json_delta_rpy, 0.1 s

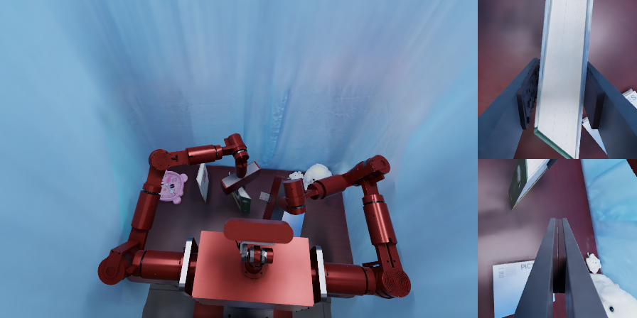R 319 -52 269, 52 23 -82, 85 -23 47, 0. L 373 56 187, 6 1 -100, 59 -81 3, 28. Camera -140 38 1222, 55 3 -83, 7 -100 1

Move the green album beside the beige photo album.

{"left": {"position": {"x": 9.5, "y": 10.3, "z": 0.9}, "rotation": {"roll": -0.1, "pitch": -0.1, "yaw": -3.3}, "grip": 0.14}}
